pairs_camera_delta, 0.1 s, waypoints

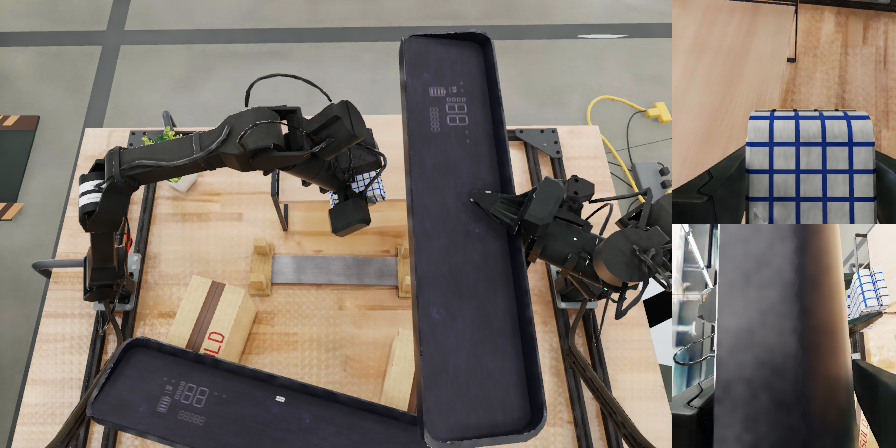R 188 -19 686, -84 -41 35, 17 42 89, 53. L 48 -61 850, 61 20 77, 17 91 -37, 54. Camera 1015, 0 -41 -91

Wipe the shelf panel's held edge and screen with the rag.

R: position x=-1 y=+2 z=+1 rotation rx=+0.1 ry=+0.4 rz=-0.3 grip=-13 | L: position x=+6 y=-52 z=+74 rotation rx=-2.7 ry=-5.3 rz=-1.9 grip=-14
